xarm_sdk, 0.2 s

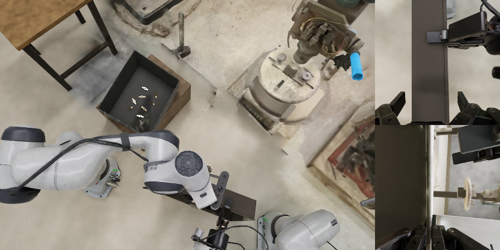R 22 -160 363, 98 -6 -19, 19 0 98, 5. L 34 -52 395, -11 -20 -97, -99 6 10, 88. Camera -18 -6 1343, 28 9 -95, 30 -95 0
right.set_servo_cartesian([21.8, -159.8, 362.6, 100.7, 0.4, 86.5])
right.set_gripper_position(47)
left.set_servo_cartesian([33.8, -51.9, 395.0, 174.3, -12.0, -92.4])
left.set_gripper_position(850)

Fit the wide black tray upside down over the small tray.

right.set_servo_cartesian([20.9, -158.0, 363.7, 100.6, 0.2, 86.6])
right.set_gripper_position(0)
left.set_servo_cartesian([39.0, -55.9, 386.1, 174.3, -11.5, -92.0])
